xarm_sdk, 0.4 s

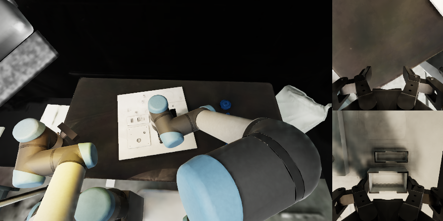R 332 46 35, -1 0 -100, -99 -17 1, 63. L 196 426 110, 0 0 -100, -58 -81 0, 58. Camera -16 2 894, 49 2 -87, 2 -100 -2
right.set_servo_cartesian([332.4, 45.7, 34.6, 179.4, -0.1, -80.2])
right.set_gripper_position(631)
left.set_servo_cartesian([195.8, 426.2, 109.6, 179.9, -0.2, -35.5])
left.set_gripper_position(579)

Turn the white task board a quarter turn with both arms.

right.set_servo_cartesian([332.9, 145.6, 36.8, 179.9, -0.1, -80.2])
right.set_gripper_position(233)
left.set_servo_cartesian([208.7, 386.2, 43.8, 179.8, -0.1, -35.6])
left.set_gripper_position(576)
